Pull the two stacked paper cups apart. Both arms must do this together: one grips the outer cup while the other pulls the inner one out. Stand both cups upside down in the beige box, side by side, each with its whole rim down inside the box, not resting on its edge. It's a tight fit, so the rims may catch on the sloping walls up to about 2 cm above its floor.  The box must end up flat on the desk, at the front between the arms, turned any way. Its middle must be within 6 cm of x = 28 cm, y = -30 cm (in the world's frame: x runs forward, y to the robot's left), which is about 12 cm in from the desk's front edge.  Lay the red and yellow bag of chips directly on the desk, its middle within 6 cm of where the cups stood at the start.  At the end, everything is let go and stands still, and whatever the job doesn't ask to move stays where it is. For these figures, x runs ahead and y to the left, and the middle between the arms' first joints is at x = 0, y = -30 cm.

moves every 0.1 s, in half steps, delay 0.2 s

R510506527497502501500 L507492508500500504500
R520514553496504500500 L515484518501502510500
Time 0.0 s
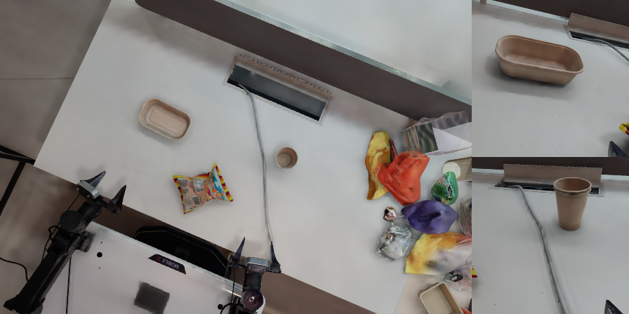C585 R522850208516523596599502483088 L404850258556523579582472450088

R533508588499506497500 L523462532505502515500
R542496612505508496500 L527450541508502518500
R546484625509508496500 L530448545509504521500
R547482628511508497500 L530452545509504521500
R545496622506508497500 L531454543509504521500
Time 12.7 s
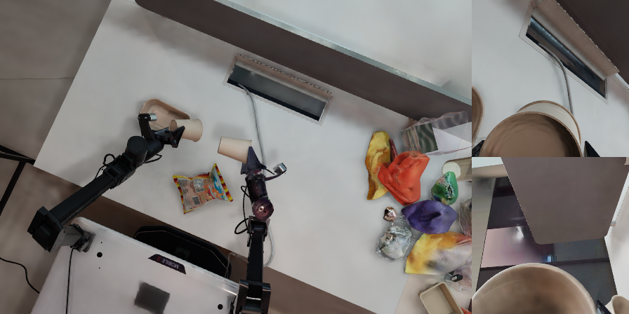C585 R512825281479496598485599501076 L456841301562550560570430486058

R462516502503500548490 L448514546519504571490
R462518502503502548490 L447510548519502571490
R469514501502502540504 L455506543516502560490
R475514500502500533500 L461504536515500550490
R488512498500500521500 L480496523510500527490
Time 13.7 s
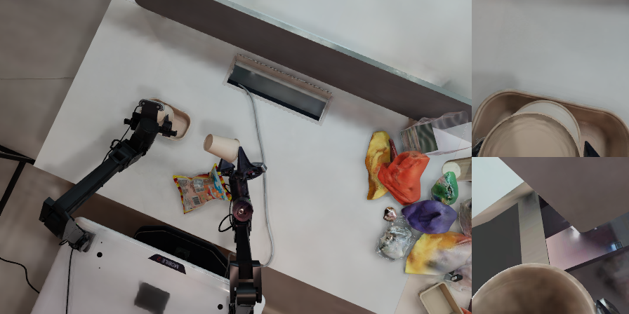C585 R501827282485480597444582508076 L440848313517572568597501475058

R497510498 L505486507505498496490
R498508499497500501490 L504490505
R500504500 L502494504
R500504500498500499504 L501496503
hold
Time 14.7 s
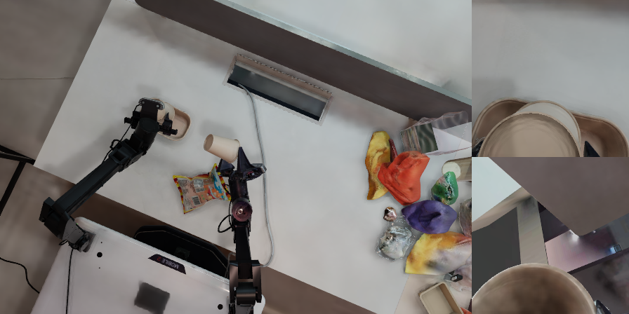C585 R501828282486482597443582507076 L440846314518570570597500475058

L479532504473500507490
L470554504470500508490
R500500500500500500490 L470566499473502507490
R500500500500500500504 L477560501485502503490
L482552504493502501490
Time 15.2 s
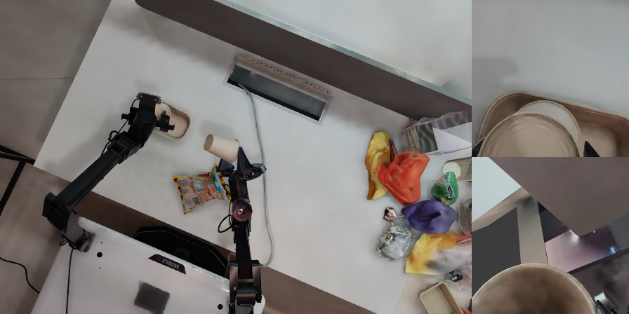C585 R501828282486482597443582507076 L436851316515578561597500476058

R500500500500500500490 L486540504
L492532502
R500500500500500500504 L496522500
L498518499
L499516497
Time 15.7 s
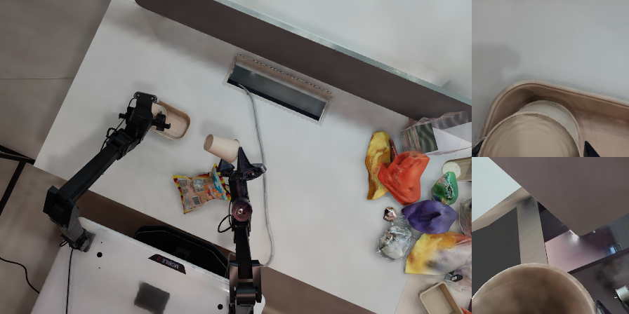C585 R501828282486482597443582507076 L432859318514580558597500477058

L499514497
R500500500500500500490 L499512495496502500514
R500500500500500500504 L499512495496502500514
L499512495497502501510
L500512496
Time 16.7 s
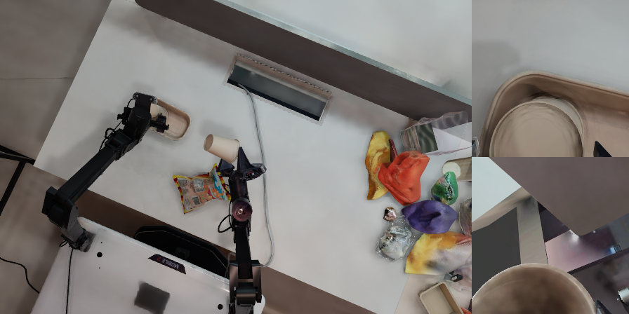C585 R501828282486482597443582507076 L431858316514581557597500476070

L556410422496492463510
R500500500500500500490 L567416414493492455505
L568418412494490453500
R500500500500500500504 L570422413494488450500
L572422414494488450500
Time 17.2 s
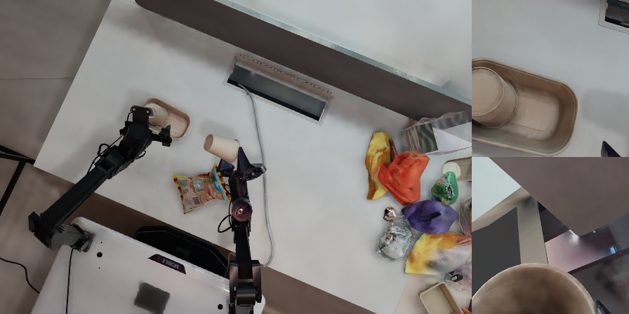C585 R501828282486482597443582507076 L443835300533575558594475479080

L573420420495488449500
R500500500500500500490 L572418421496488450500
L577422426496486447500
R500500500500500500504 L582424429498484443500
L576462467496486450500
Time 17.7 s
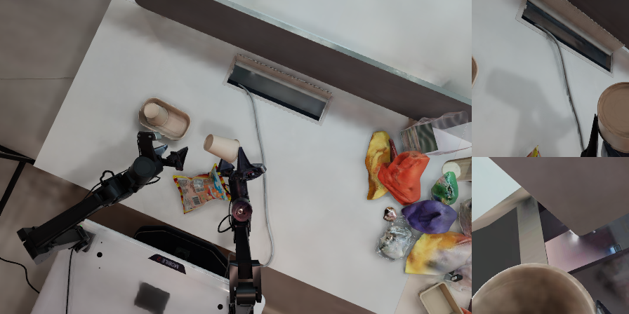C585 R501828282486482597443582507076 L463814277558557558576436487080

L567496504498488460500
R500500500500500500490 L537508519499490477500
L516502509500494488500
R500500500500500500504 L501488505501496494500
L499492502
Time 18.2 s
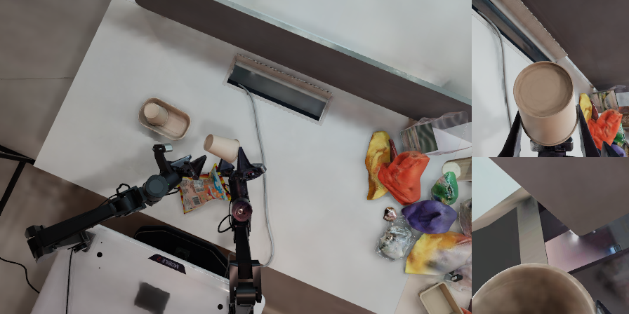C585 R501828282486482597443582507076 L476812273567543561559419493080

L499494502
R500500500500500500490 L499496502
L500496500
R500500500500500500504 L500496500
hold
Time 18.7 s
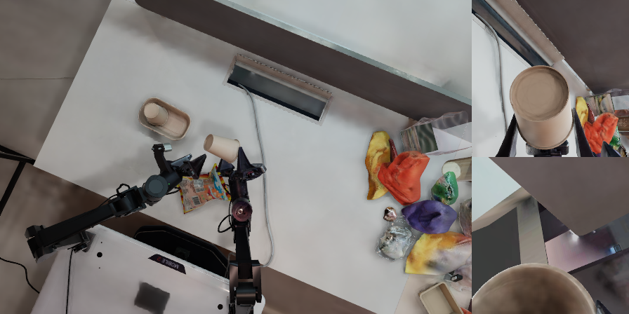C585 R501828282486482597443582507076 L476812274566542562558419493080

hold
L514508512497506498500
R500500500500500500490 L530518524492512498500
L544528532488518498500
R500500500500500500504 L547534531487520499500
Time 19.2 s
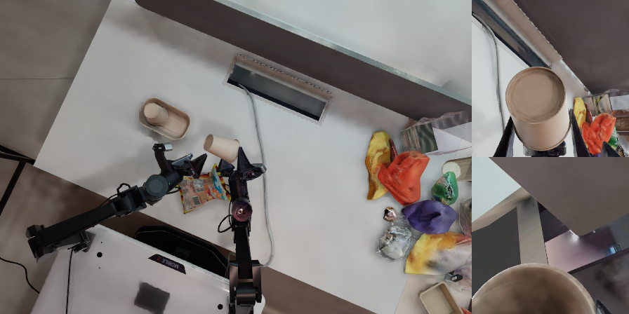C585 R501828282486482597443582507076 L478812275568541561556418493080

L541530528491516500500
L537528524496508502500
R500500500500500500490 L527518518
L519512511
R500500500500500500504 L512506507
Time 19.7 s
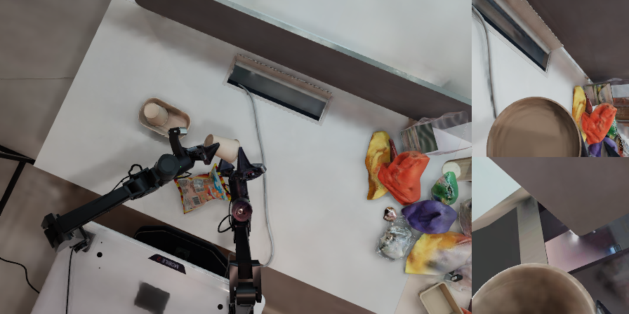C585 R501828282486482597443582507076 L486818283573545552556417495080

L509506505
L505504503
R500500500500500500490 L506504501
R500500500500500500504 L504504500500504500466
L503504502500504500466
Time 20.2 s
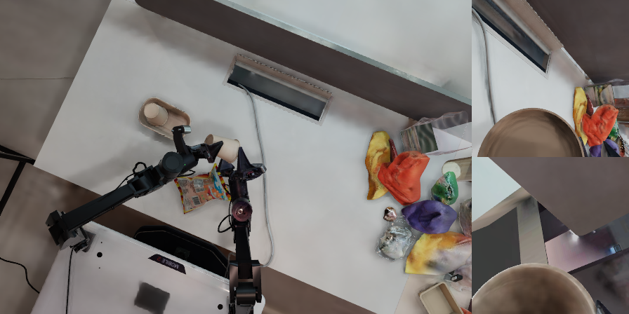C585 R501828282486482597443582507076 L488819284573545552556417494080

R500500500500500500490 L504504500500502500480
L503504499500502500491
R498500499500498500514 L502502501500502500491
R497500498500498500513 L502502501500502500491
R499502486500498500509 L491494500
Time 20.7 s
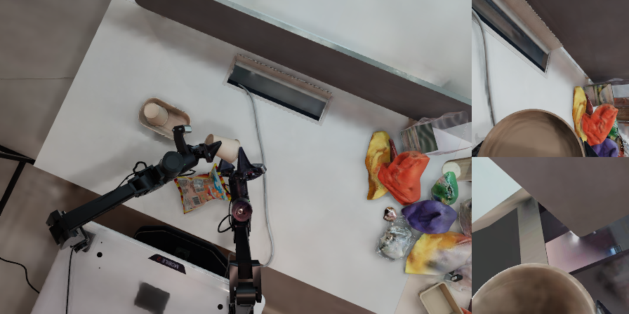C585 R501828282486482597443582507077 L489820284573545551555417494056

R505504475 L477484503
R502500455494498494500 L450484515505500512490
R500502443485496489500 L431486525509500524490
R488504440468494479500 L416516542514500547490
R479514444452492471500 L411538551520502562490
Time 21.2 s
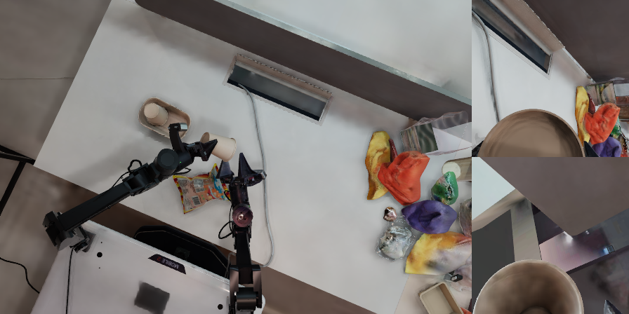C585 R501831275484487598445583502087 L484818286572547552558419492056

R472522447444490466500 L407554558523502573490
R470534448438488463500 L409562559524502578490
R472538447438488463500 L410560557524502578490
R476536445439486461500 L409556559525500577490
R479536444442484460500 L418546550521500565490
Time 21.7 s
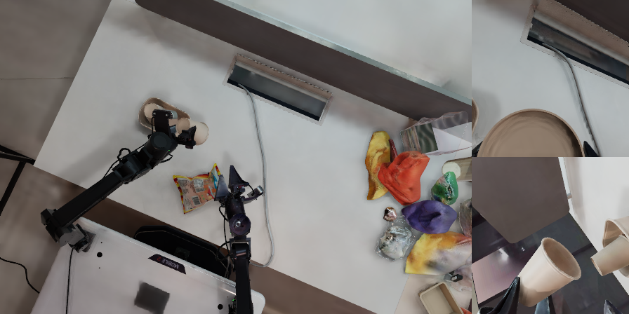C585 R495831262477527594466588466087 L465826299545566560588458480056

R480536442444480461500 L432536542518500554490
R480536442446476462500 L460520521510500531490
R480536442446474462500 L480510507504500516490
R481540441444474461500 L492502502
R484538440446474462500 L493502501
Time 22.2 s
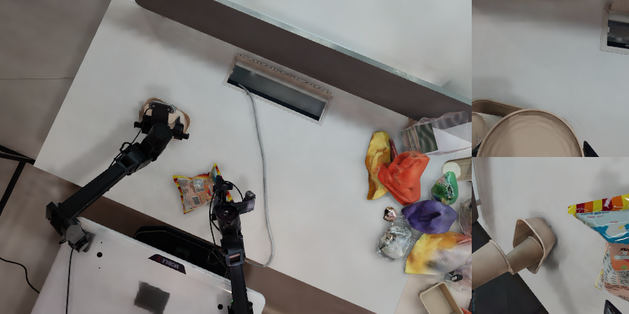C585 R488836250477569569498570429087 L451834309519569569597498475056

R489532446454478467500 L493502501
R493526452461480471500 L493502501
R500514472478490483500 L493502501
R506506485490496490500 L496502500
R509500496499500495500
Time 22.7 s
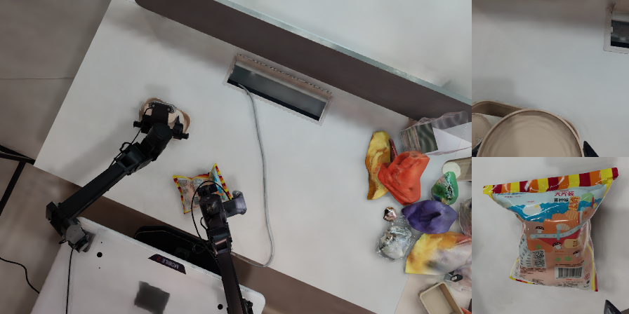C585 R483843240486592537526539412087 L451834309518569570597499476056

R507500499
R505500499
R504500500
R504500500
hold
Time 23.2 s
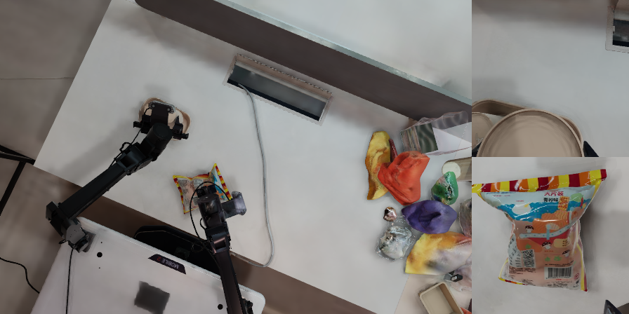C585 R483843239487593534528537411087 L450834309517569570597500476056

hold
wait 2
R497526510 L497524501
R495550518 L493546501
R489578528500502500500 L497566501
R486588536 L501570503
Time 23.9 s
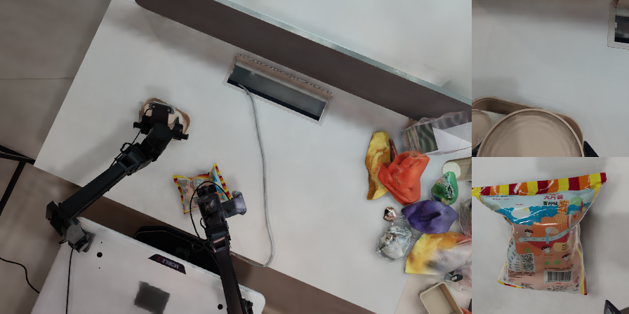C585 R483845239488593534529536411087 L450838308517570569597501476056

R487584539 L506566506503500495490
R488576537 L506564506
R492558530 L506556506
R493548524 L507548504
R495532518 L507534504
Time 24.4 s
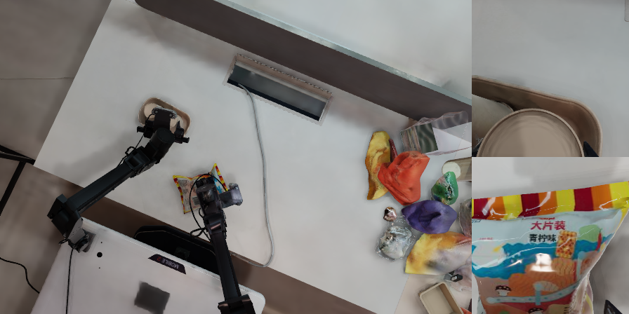C585 R481865246489594533529535411087 L448855308516570569597501477056

R498524512 L507526504
R499514506 L505518503
R500510504 L503514502
R501508503 L503508502
R501506503 L504508500
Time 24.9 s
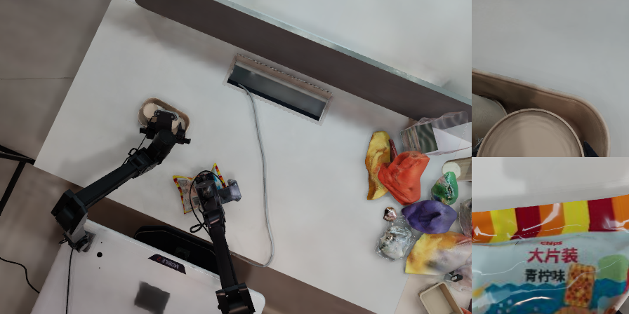C585 R480871249489593534529536411087 L449862308517570570597500477056

R501504503499502502477 L504508500500502500516
R500506500499502502477 L503508499500502500516
R500504500499502502486 L503506499498502499511
R500504500499502502490 L502504501
R500482500500500500490 L500480491
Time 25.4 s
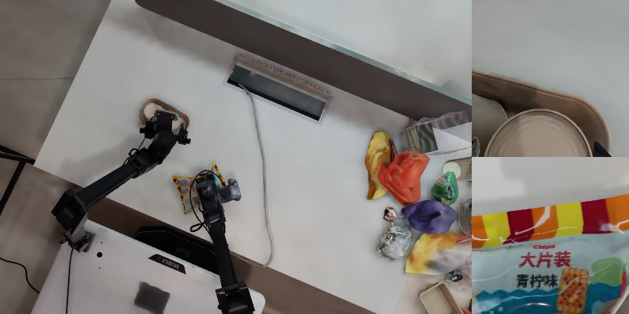C585 R480872249489593534528536411075 L449863309517569570597500477070

R500462500500500500490 L498458483
R521440507500514500490 L488440472493488492500
R543424513502528501490 L482434467488476484500
R578444521500550500490 L469458469479460476500
R599468524500564500490 L463484472471450470500
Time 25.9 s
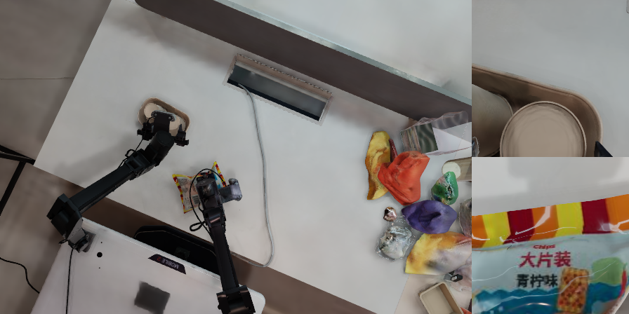C585 R482865250490593534524535410075 L448856306517571569598497479071

R608488525498572499490 L463500476468446468460
R606496528498572499490 L464502477467444465460
R608500529498572499490 L466502478468444463465
R608502529501572498490 L467506477466444462485
R607504526501574498490 L468504479468444463495
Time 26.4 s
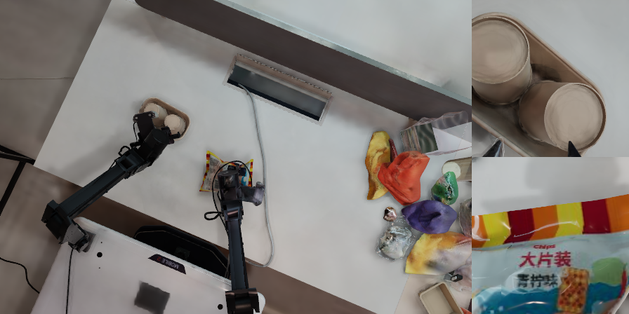C585 R505859257508594534477535409075 L441852300510581557594474520033

R607504526501574498490 L469504478468444463500
R608504525498574499490 L469502478468444463500
R607504522498572499490 L471502479465444464500
R606504519498572499490 L475504479471452470500
R606504519498574499490 L479502481475460474500
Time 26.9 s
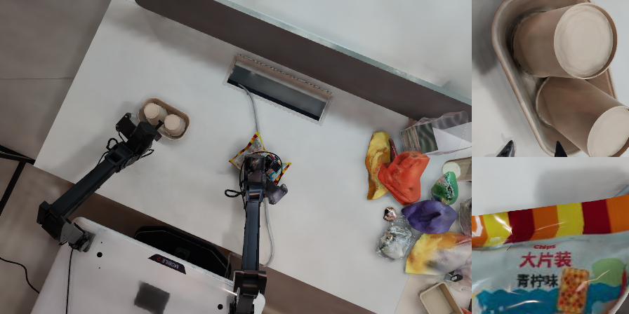C585 R530861266526593524431536437075 L434854297513590541566461564023

R589504514497562498490 L489500487486478485500
R573504505497552498490 L494500490492490493500
R537500496497530498490 L499500490
R513498489497512498490 L498498492
R500494491 L499498493
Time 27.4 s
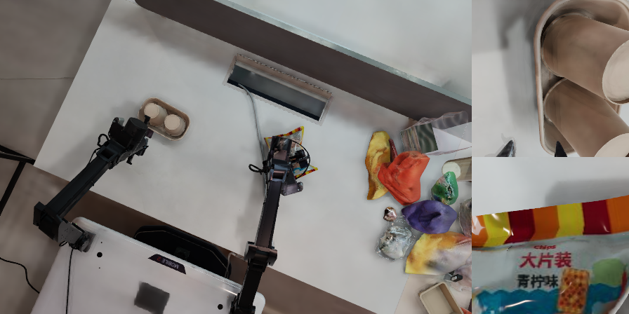C585 R551863272535593510410536476074 L430854295518593533544462581023

R500494496 L499498493
R500494496 L499500495
R500492496 L498500496
R500492496
R499494497
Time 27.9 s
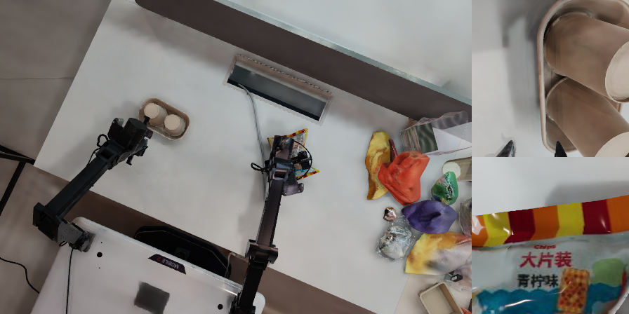C585 R552863271535593507409536478074 L430854295518593533544463582023

R500494500
R500496500
hold
hold
hold
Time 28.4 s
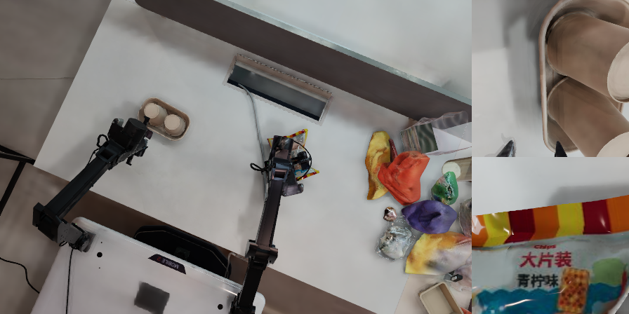C585 R552863271536593507410536478074 L430854294518593532544463582023

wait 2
R502514501 L508530509
R502530501 L515558518500502500500
R501540503 L521582528
R501542505 L522586533
R501530505 L519570531
R502522504 L516556525
R502512504 L511536520
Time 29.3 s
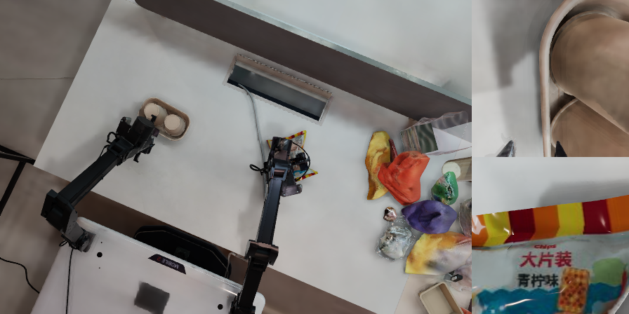C585 R552870270536593506410536477074 L433869298518593531544464582023

R502508504 L505532512
R502508501500502500515 L504514509
R501510498499502502515 L502510508
R501508498499500502510 L501510505500502500477
R500508500 L500508504500502500477
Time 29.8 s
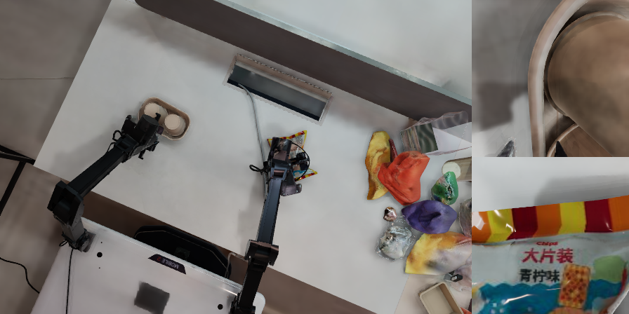C585 R552871271536593507410537478082 L435876301518593532544463582023

R497496498 L501506503500502500491
R490482497 L498508499
R478456494 L500494500
R468434491 L499482502
R457418471 L503468486499504502497
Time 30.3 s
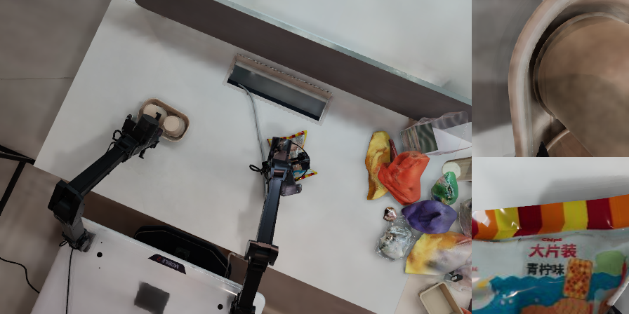C585 R551869271536593507410537478087 L435876301519593532544463582004

R451412449 L510456474502506501497
R456432440 L521462443503514499497
R463456440 L531474417503518499497
R480486463 L535486398502522501497
R494498487 L540488394503524499497
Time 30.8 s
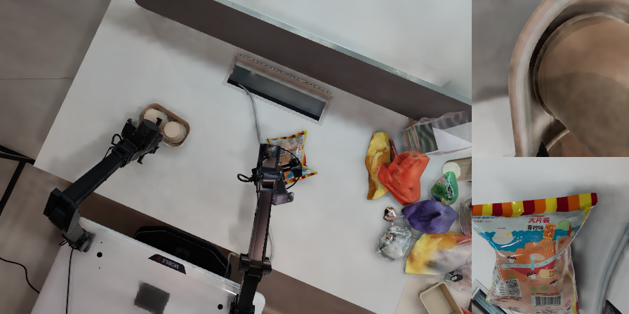C585 R542850263536593508410537478087 L437870293520593530549464579004

R499506497 L541490392503524499497
R500506500 L541492392503524499497
R500504500 L540494394504522500497
L540496394505522499497
L541498392504522498497
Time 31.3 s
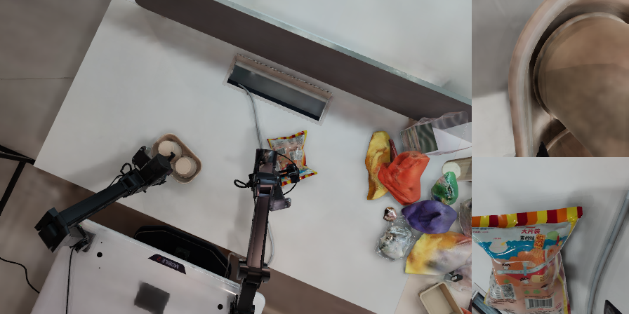C585 R540848259536593507409537478087 L447868265526594524566465566004

L541500392504522498497
L536506408504520498497
L530510423504516498497
L519524458504508498497
L509538489
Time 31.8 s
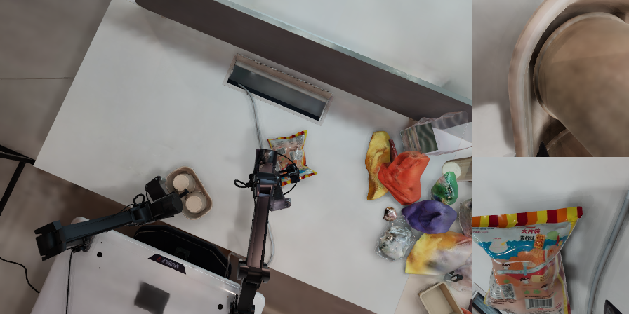C585 R540848259536593507409537478087 L456869238531593518578464551004

L505536503
L508524507
L508514507
L503510506
L501510505502498501514
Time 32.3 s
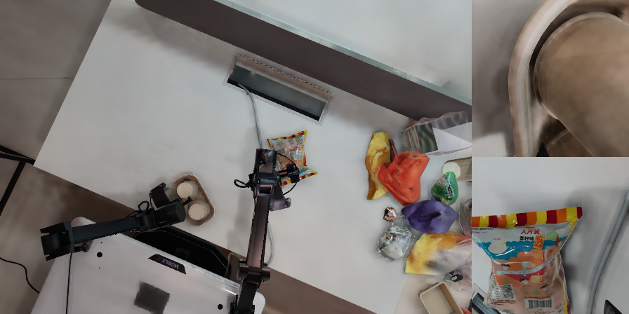C585 R540848259536593507409536478087 L457876234532593518580464548004

L500510504502498501514
L498508503502498501510
L502502504
L494476499
L484454496
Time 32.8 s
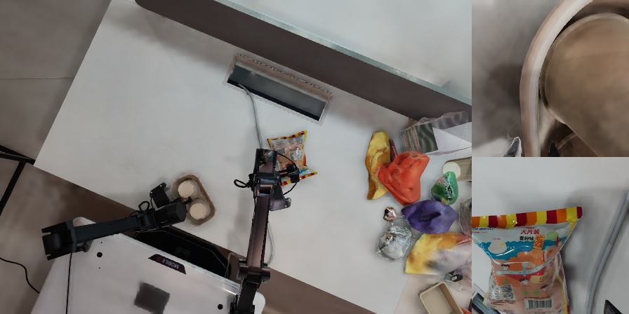C585 R540849259536593507409536478087 L457877234532593518580464548016

L474420490
L467402481
L465406480501500503540
L466424483500500504540
L475460491500500504540
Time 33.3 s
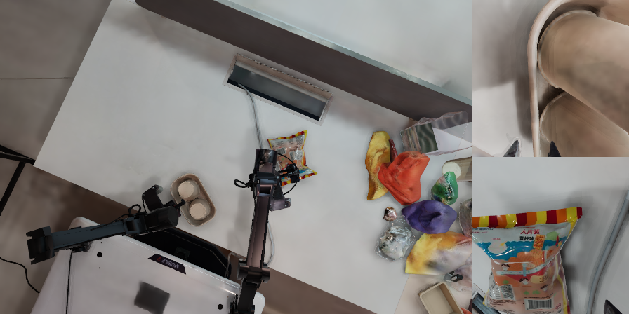C585 R540849259536593507409536478087 L453862232533592519579462549023

L486486497501498503538
L496500500501498503526
L499500502502500501510
hold
hold
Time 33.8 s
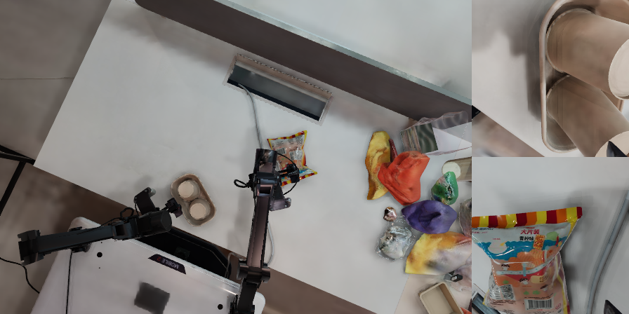C585 R540849259536593507409536478087 L450854230532593518579463549087

hold
hold
hold
hold
hold
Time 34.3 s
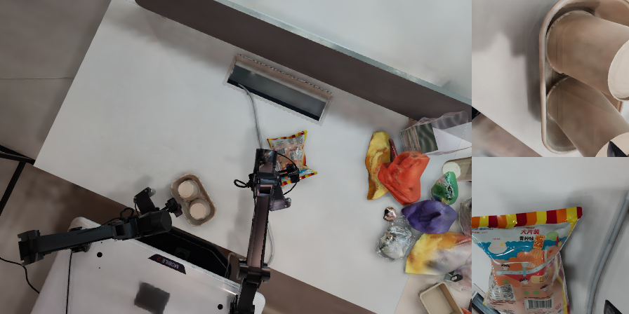C585 R540849259536593507409536478087 L449854230532593519579463549087

hold
hold
hold
hold
hold
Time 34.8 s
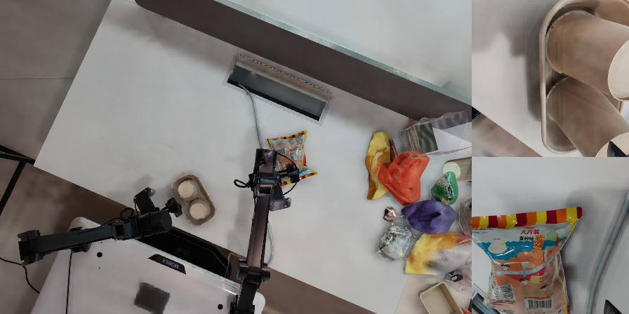C585 R540849259536593507409536478087 L449854230532593519579463549087

hold
hold
hold
hold
hold
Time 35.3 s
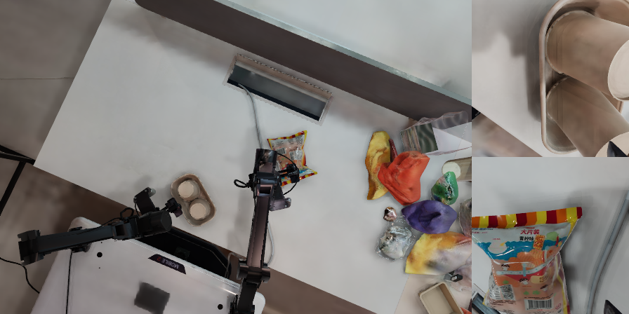C585 R540849259536593507409536478087 L449854230532593519579463549087

done
